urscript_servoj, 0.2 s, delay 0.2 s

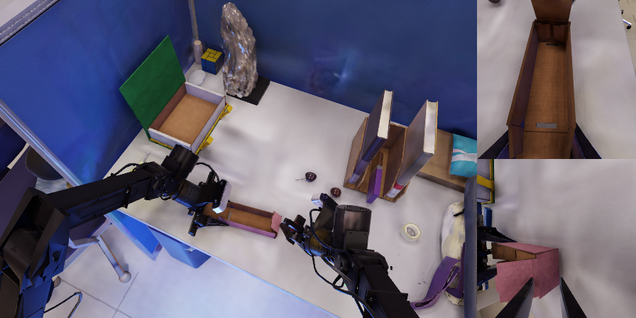R joints 8 108 63 -9 -34 32, 417 -130 41, 36 65 -67, -4 -71 -70, 28. L joints -16 133 94 -26 48 62, 429 19 10, -1 -82 -58, -100 2 0, 49. Camera 166 -77 747, 50 13 -86, 24 -97 0
servoj([0.1470, 1.8896, 1.1069, -0.1502, -0.6003, 0.5530]) # right
rq_move(175) # right
servoj([-0.2742, 2.3137, 1.6321, -0.4518, 0.8456, 1.0833]) # left
rq_move(113) # left

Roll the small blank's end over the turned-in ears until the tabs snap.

servoj([0.2373, 1.8944, 1.1682, -0.2047, -0.4630, 0.5743]) # right
rq_move(178) # right
servoj([-0.2763, 2.3114, 1.6236, -0.4464, 0.8481, 1.0787]) # left
rq_move(141) # left
